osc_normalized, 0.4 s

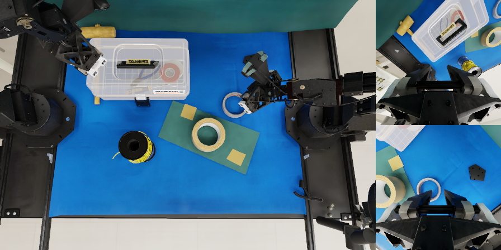R 88 -216 63, 28 34 -90, 74 -67 -2, 34. L 86 236 274, 10 -7 -99, -59 -81 0, 50. Camera -175 10 793, 20 -4 -98, 0 -100 4

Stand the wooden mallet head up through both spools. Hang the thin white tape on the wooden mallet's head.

[0.000, -0.004, -0.002, 0.000, 0.000, 0.000, -0.12, 0.284, 0.114, -0.088, -0.071, -0.024, 0.300, -0.61]
